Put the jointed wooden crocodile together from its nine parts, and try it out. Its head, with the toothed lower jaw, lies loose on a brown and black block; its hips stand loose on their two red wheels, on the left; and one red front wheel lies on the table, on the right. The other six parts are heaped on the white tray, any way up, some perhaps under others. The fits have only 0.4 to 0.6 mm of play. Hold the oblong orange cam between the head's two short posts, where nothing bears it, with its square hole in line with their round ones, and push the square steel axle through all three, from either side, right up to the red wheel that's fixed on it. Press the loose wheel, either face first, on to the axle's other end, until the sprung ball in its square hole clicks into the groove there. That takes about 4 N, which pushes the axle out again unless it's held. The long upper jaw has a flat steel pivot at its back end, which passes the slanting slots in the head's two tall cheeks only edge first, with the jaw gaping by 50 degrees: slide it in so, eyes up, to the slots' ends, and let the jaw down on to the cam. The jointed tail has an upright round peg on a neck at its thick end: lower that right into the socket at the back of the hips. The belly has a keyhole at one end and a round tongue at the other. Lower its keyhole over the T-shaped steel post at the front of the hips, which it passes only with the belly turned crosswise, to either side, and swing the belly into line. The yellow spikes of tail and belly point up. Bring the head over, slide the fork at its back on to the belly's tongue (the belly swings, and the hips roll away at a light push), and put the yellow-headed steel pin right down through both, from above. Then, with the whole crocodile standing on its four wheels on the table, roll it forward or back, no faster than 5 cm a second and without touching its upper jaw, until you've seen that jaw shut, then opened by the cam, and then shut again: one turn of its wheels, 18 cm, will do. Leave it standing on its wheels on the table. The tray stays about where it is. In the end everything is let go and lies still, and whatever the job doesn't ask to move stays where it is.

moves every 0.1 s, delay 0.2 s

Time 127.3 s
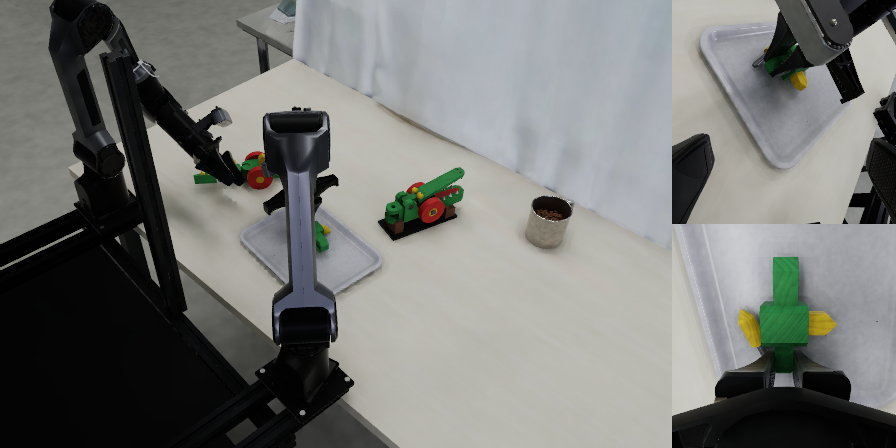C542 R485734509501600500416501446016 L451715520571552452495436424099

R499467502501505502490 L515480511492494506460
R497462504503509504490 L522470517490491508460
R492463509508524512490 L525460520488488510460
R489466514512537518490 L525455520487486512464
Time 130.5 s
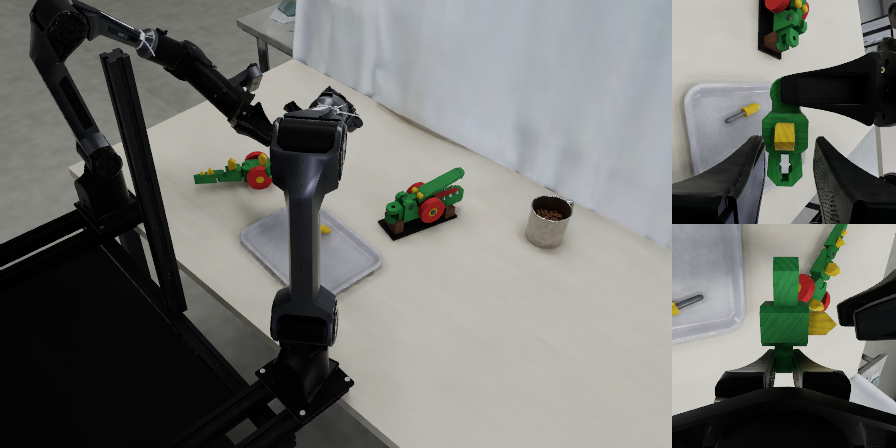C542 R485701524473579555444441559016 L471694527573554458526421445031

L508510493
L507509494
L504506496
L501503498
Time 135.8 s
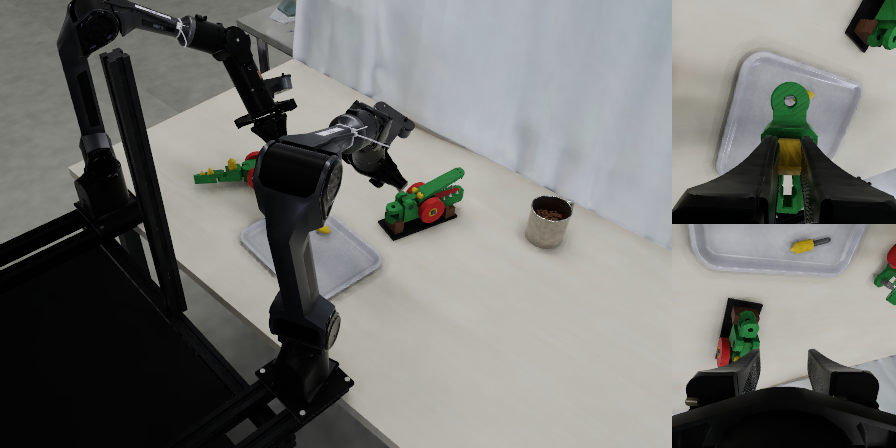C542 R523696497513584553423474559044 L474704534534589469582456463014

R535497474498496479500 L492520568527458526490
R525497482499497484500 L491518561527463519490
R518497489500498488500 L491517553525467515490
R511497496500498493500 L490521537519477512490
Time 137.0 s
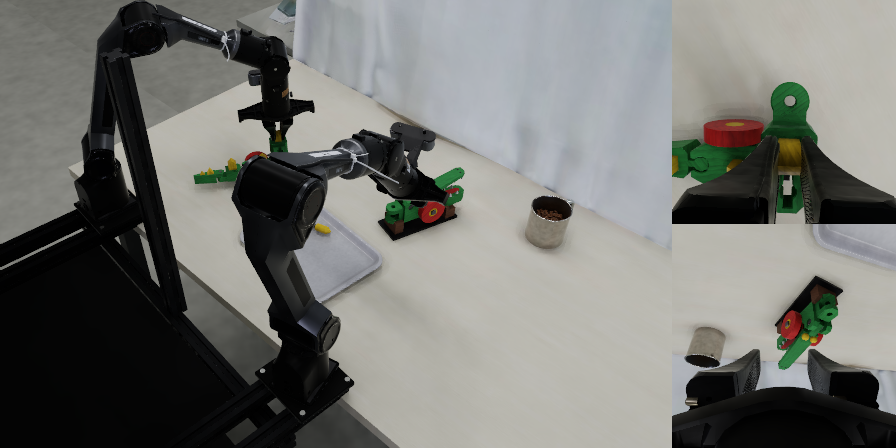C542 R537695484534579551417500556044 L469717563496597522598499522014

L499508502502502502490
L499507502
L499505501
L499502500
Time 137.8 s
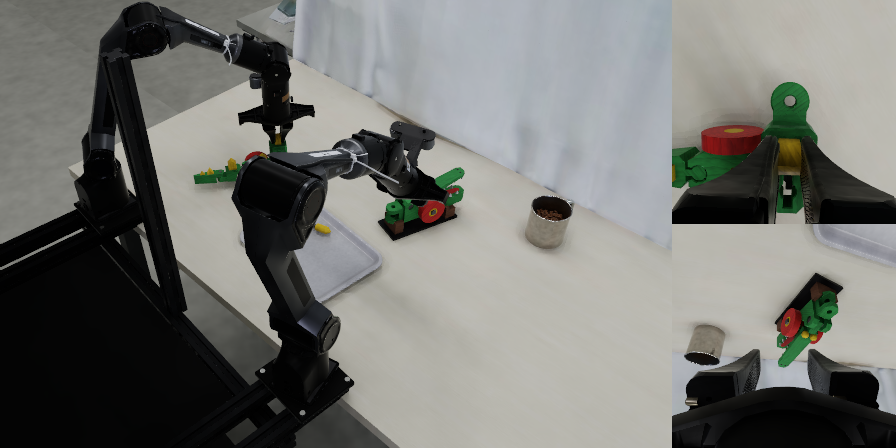C542 R537695485535579551417500556044 L468719564495597524598500520014

L500502501
L500504502
L500505502
L500506502
L499506502
L499506502
L499507501
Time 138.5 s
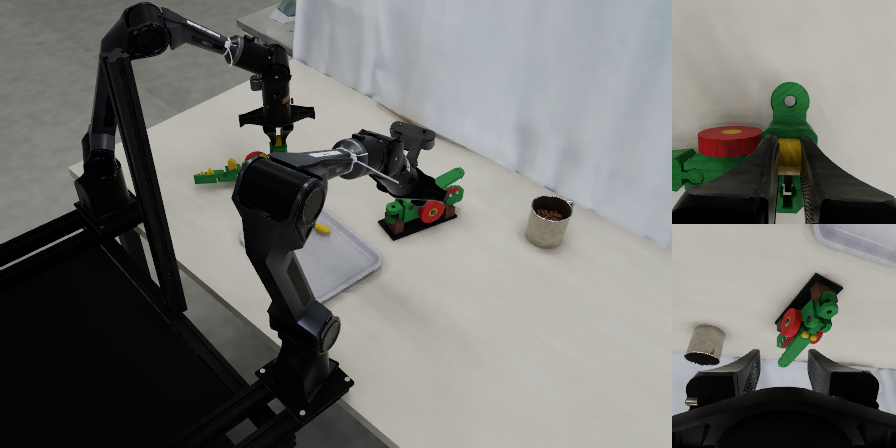C542 R537695485535579551417500556044 L469721564495597524598500519014

L499508501
L499505501
L499503501
hold
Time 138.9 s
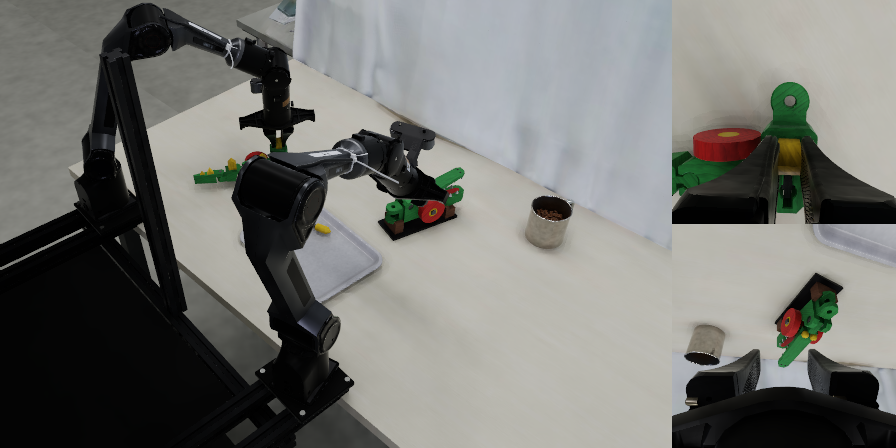C542 R537695485535579551417500556044 L469722564495597524598500519014

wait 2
L499504501
L499508501
L500510500
L501511499
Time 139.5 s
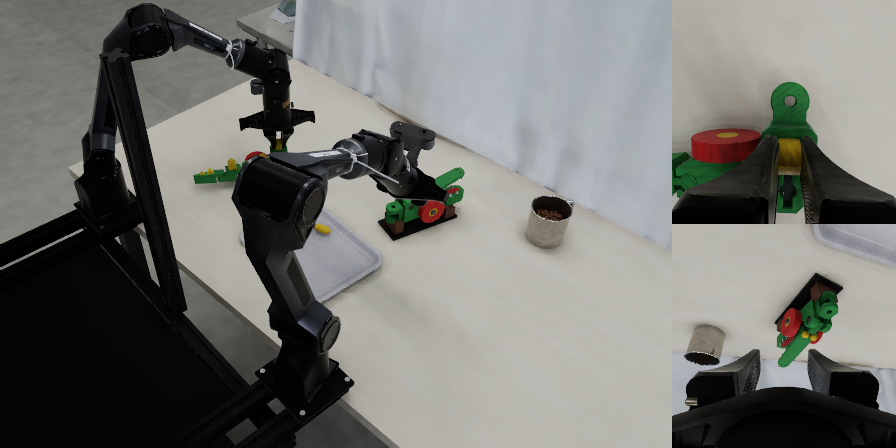C542 R537695485535579551417500556044 L468723564495597524598500519014

L500509499
L500507500
L500503500
L500502500
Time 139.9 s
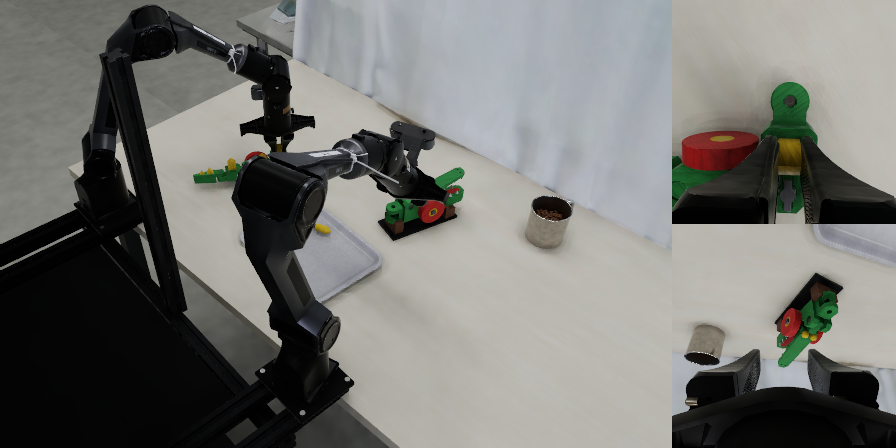C542 R537695485535579551417500556044 L468726564495597524598500520014

L500502500
L500502501
L500502501
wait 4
L500501500499500500514
hold
hold
L499498500500500500490
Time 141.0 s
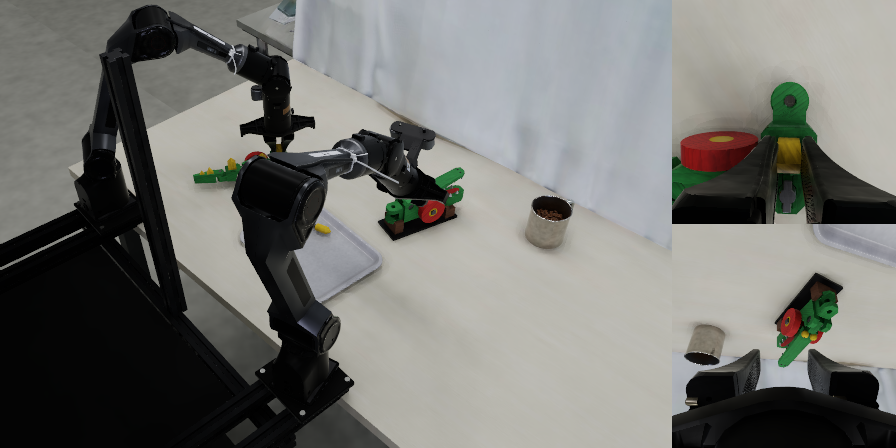C542 R537695485535579551417500556044 L469727564495597524598500520025

L499497500500500500489
L499497500500500501493
L499497499
L499497499
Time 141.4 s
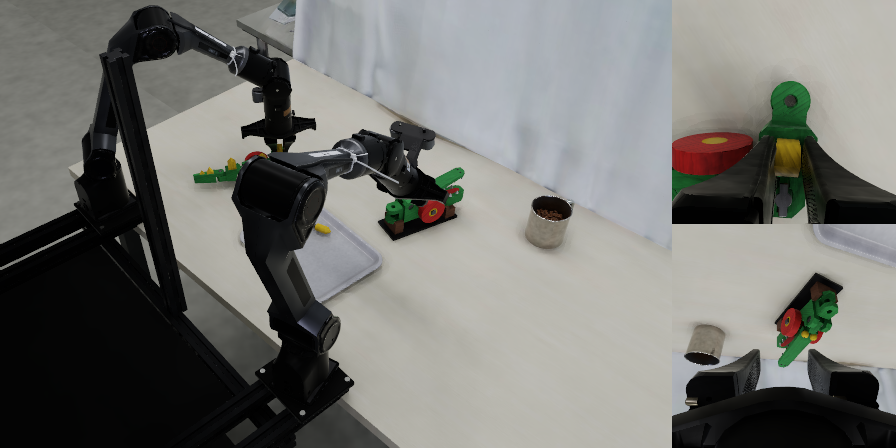C542 R537695485535579551417500556044 L469728564496597524598500519016

L499497500
L502497501500507500500
L504496501500514500500
L508495501500525500500
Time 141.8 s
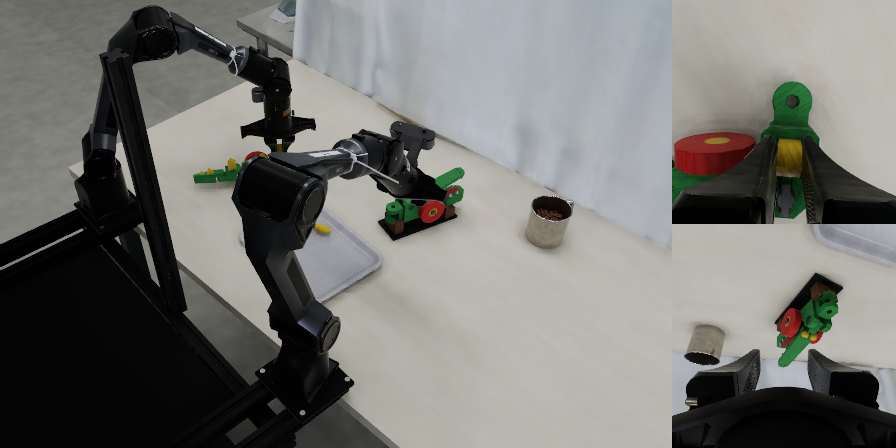C542 R537695485535579551417500556044 L469728564495597524598501518015

L512495501500531499500
L514496499500535498500
L515497498501536497500
L515497497501537497500
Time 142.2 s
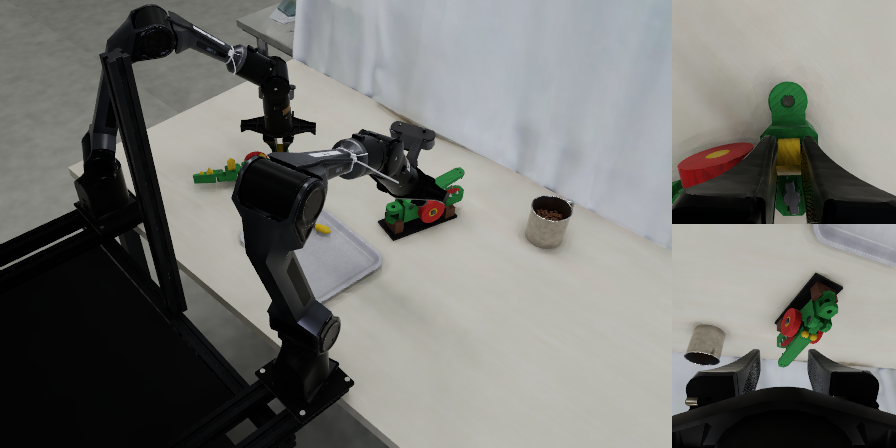C542 R537695485535579551417500556044 L470727564499597524599503489015

L515498496500537497500
L514498495500537498500
L514497494500537498500
L513497493501537498500
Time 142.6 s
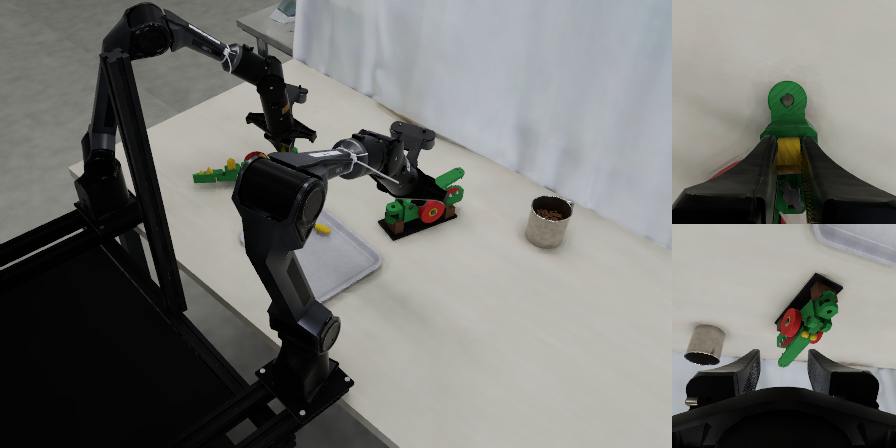C542 R537695485535579551417500556044 L474727562510597520584503446015

L512498492500537497500
L511498491500536497500
L510497490500536497500
L509497490501534497500
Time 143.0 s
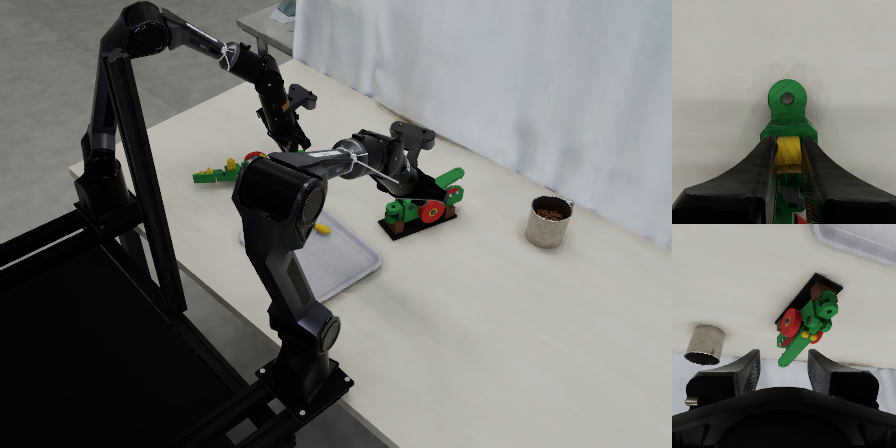C542 R537695485535579551417500556044 L477727559517598513555502417015

L508497490501532497500
L507497493501525497500
L506496495501518497500
L506496498500509497500
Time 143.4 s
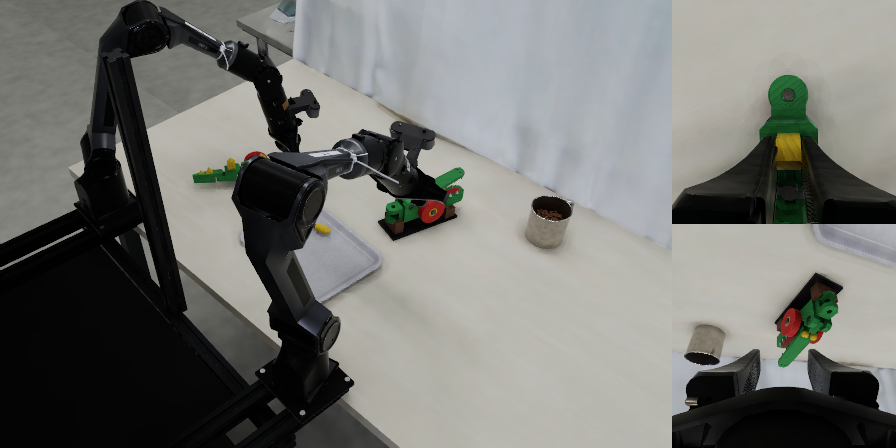C542 R537695485535579551417500556044 L478727556520598506526501403015

L505496499500504497500
L504496500500501497500
L504496501
L504497501
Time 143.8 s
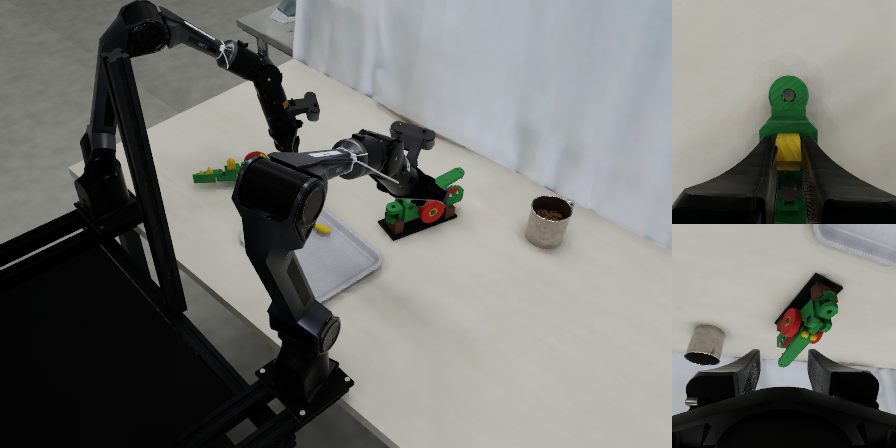C542 R537695485535579551417500556044 L478727556521598504518501402015

L504497501
L504497501
L503497501
L502498501
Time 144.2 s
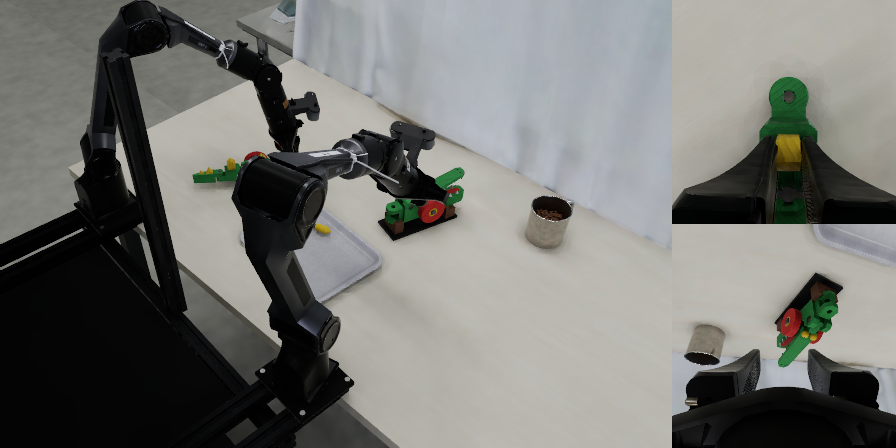C542 R537695485535579551417500556044 L479727556522597504518500402015

hold
hold
hold
hold
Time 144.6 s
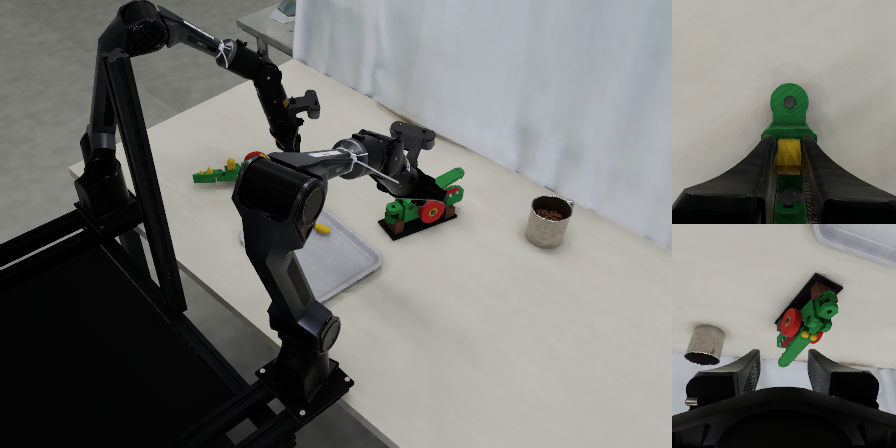C542 R537695485535579551417500556044 L479726556523597505519500402015

R495500492 L500501500500500500530
R490500484502500500500 L500500500500500500530
R484501475 L500488502501501499518
R479504469502500499500 L500475504503501499500
R482504474 L504468500503500499500
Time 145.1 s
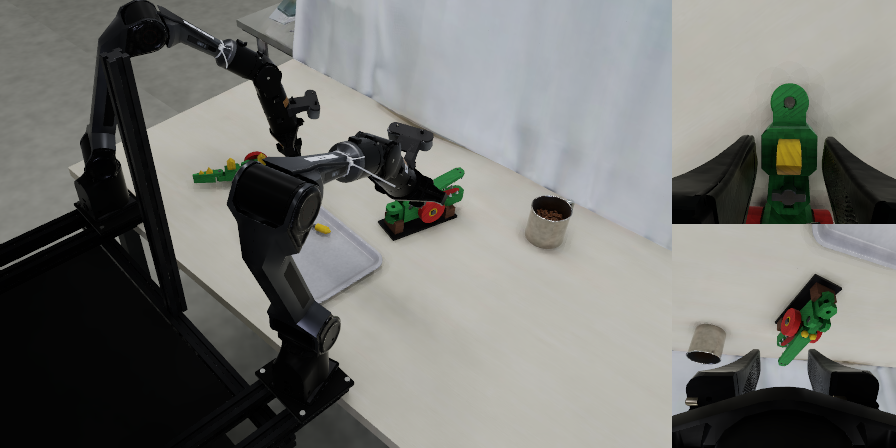C542 R535694481535578553417500555044 L479726556524597505518500402045

R486505480 L509467495
R493504489 L531475485503496499513
R496503493 L552483473503494497513
R498503496 L565489461504492496507
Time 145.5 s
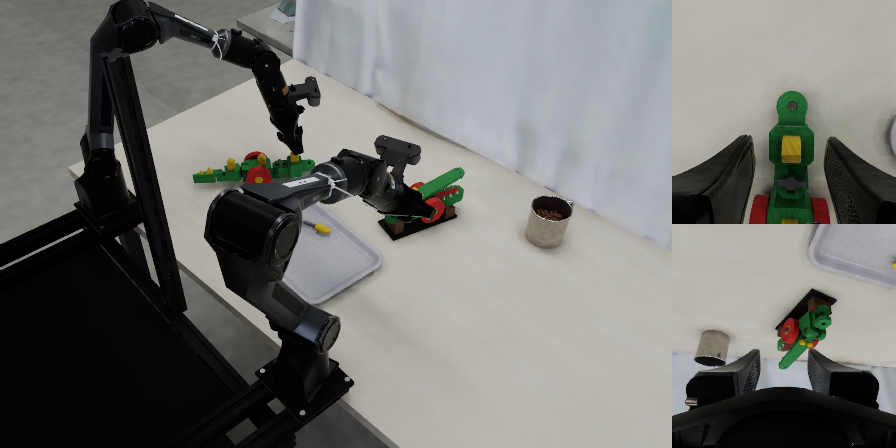C542 R531695475536576554417500556044 L485715554527596508520503402054

R498503497 L567496455503491495500
R498504497 L562499448503489495500
R498504497 L559499445502488493500
R498503497 L552500440501488492500
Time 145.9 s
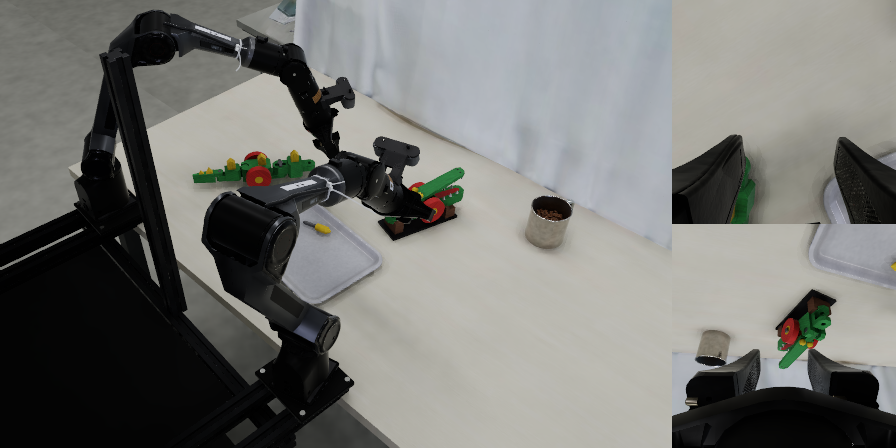C542 R530695474536576554417500556044 L505713541532594513528504404058

R499502498 L547501437501488492500
L537503440501488493500
L528505445500488493500
L520509461500491495500
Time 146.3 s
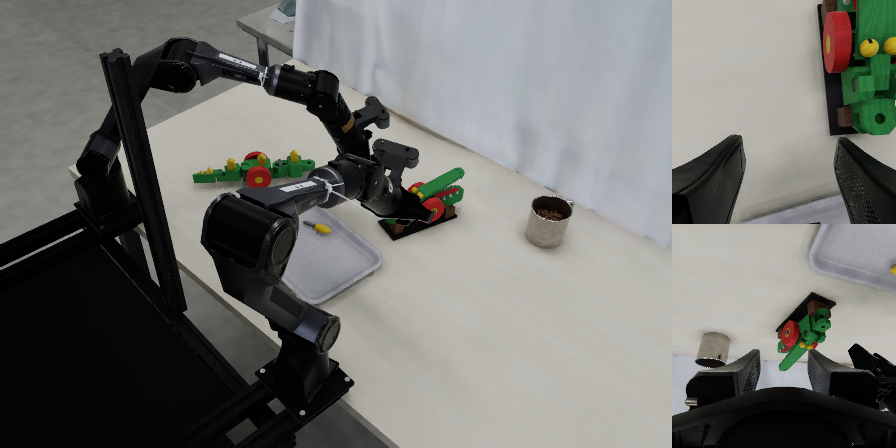C542 R530695474536576554417500556044 L522713520540590518539501408058

L517512474501494496500
L515513489502498497500
L514513500502499498500
L510508503
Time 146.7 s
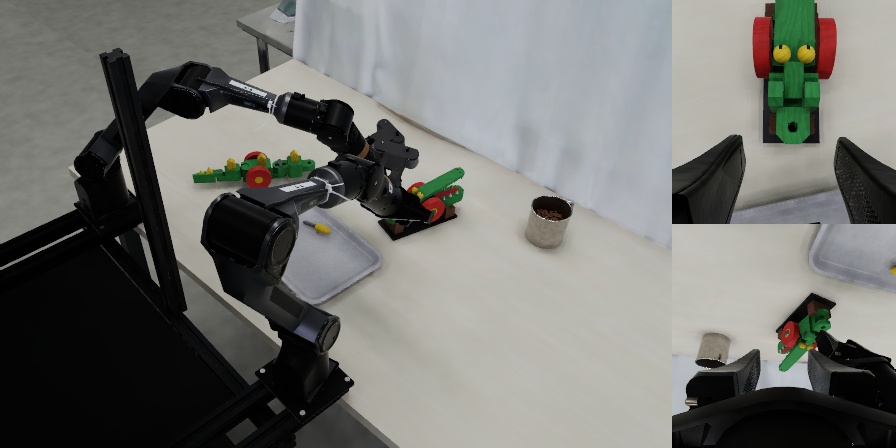C542 R530695474536576554417500556044 L528716508543588520544499410058

L508503503
L505501502
L505500502
L504500502
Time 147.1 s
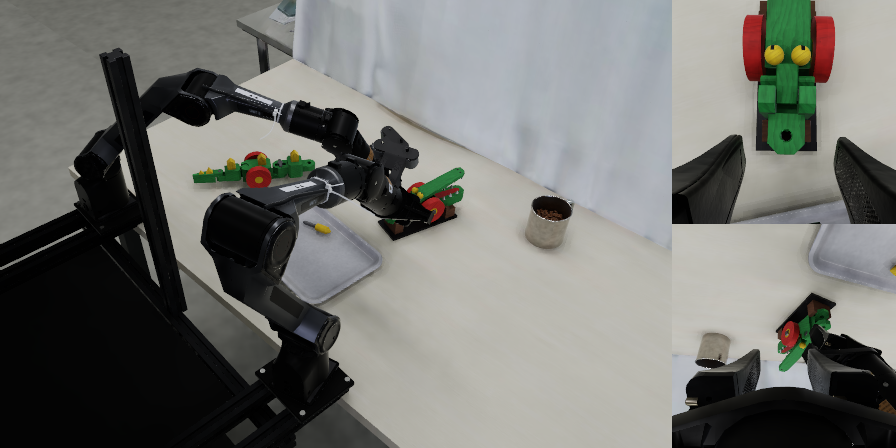C542 R530695474536576554417500556044 L529718508543588520544499410058

L504500502
L503500502
L502500501
hold
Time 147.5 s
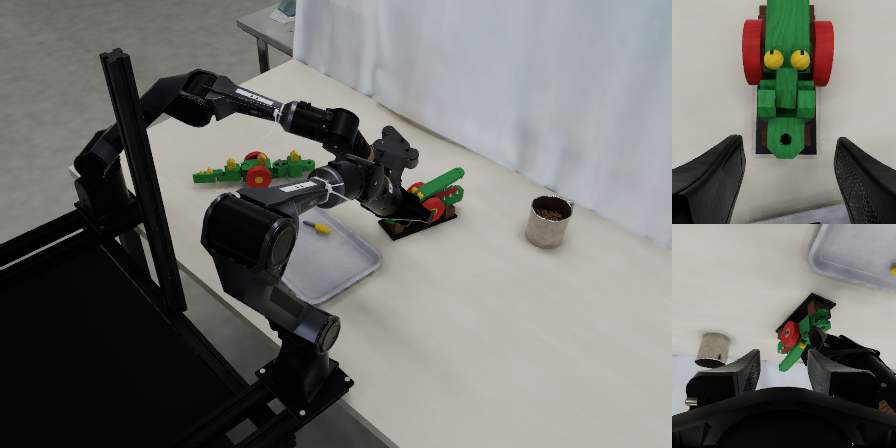C542 R530695474536576554417500556044 L530718509544587521544499410058

hold
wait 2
L503506503
L506513506
L508517507
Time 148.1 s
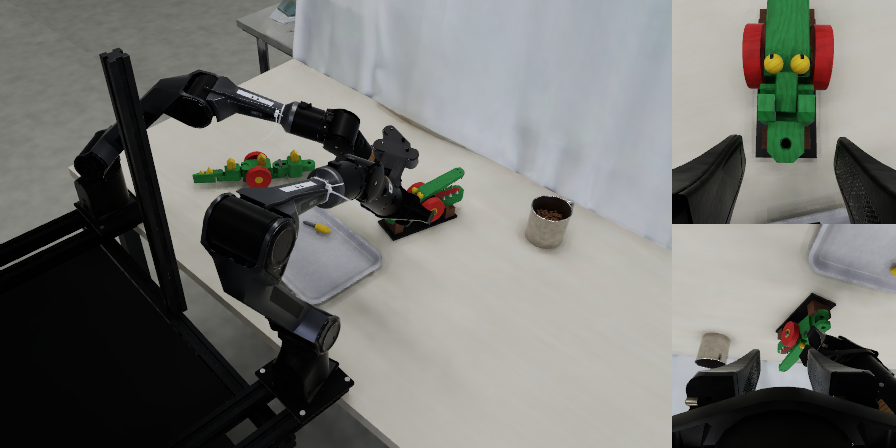C542 R530695474536576554417500556044 L530718509544587521544499410058

L508517506
L508514504
L508512502
L507510502
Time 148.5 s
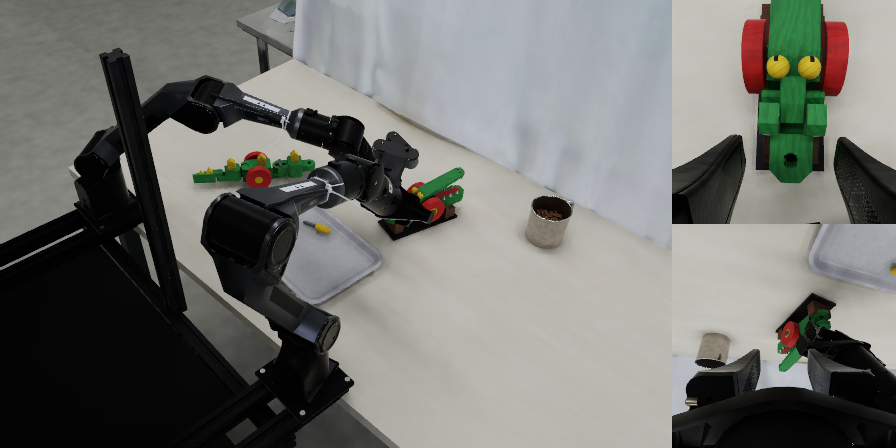C542 R530695474536576554417500556044 L532724511544587522546499411058

L506510502
L504506501
L502503500
L501500499500502500460
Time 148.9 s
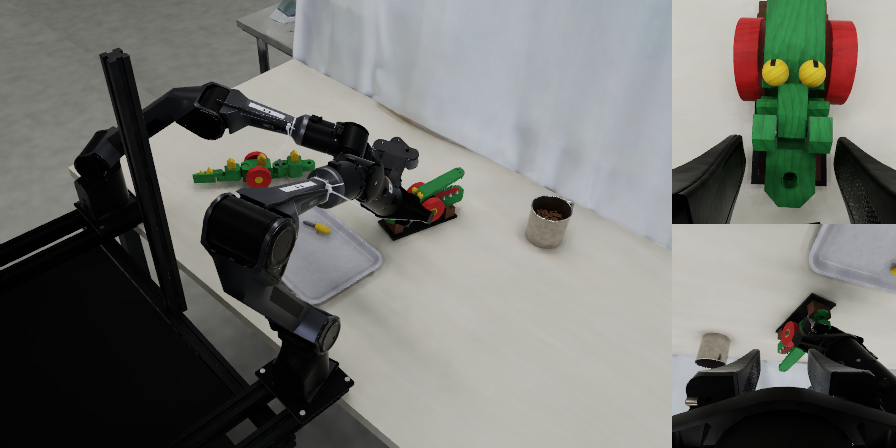C542 R530695474536576554417500556044 L534727512544587522546499411058

L501499499500502500460
L501499499500502500460
L500499500500501500461
L500500500500501500461
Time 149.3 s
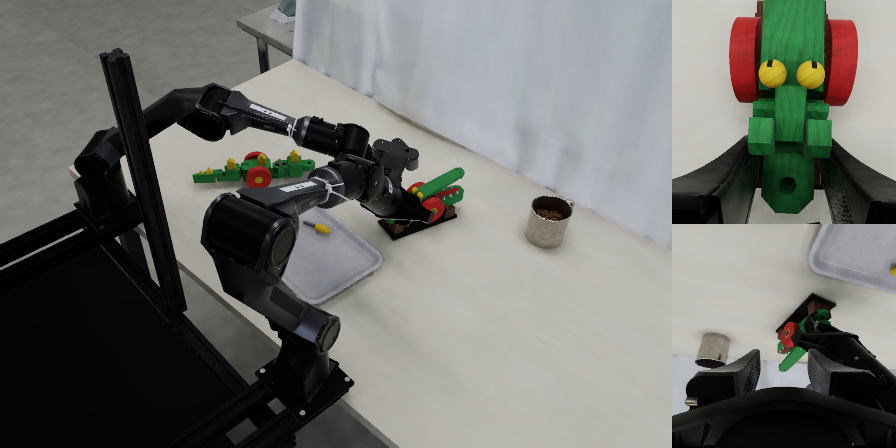C542 R530695474536576554417500556044 L535727512544587522545499411040

L500500500500501500461
hold
hold
hold
hold
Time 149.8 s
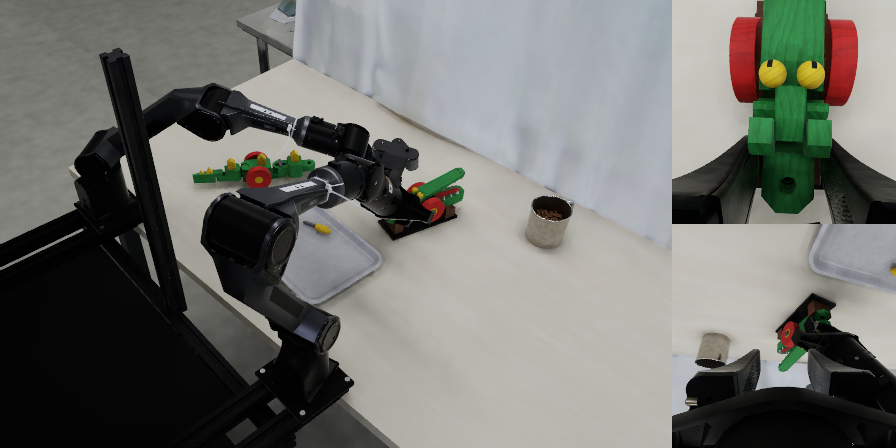C542 R530695474536576554417500556044 L535727512544587522545500410040

L502491499499500498490
L503483499499500496490
L504476499499500495490
L505469499499500494490
R501490505503498496500 L505459498499500494490
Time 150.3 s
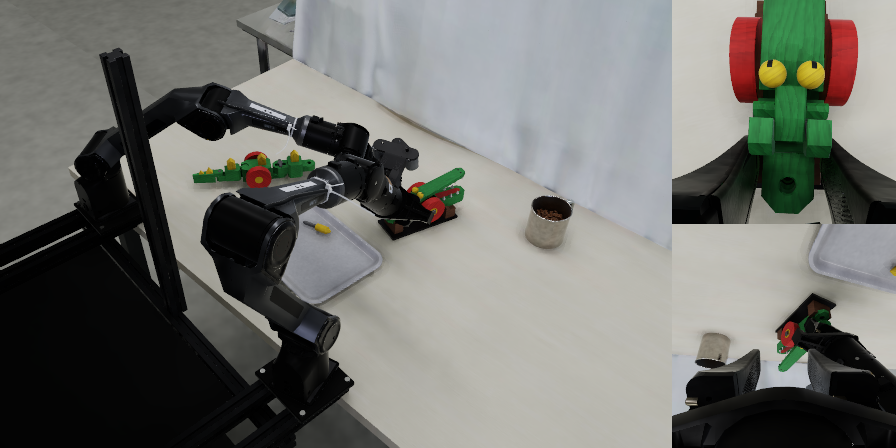C542 R530695474536576554417500556044 L535727512544587521544499410040

R503480509505496492500 L505450499499500493490
R508460520508490482460 L507445508499503492490
R513442531510485473460 L509442518499506491490
R511431548510476462470 L503459540499511493490
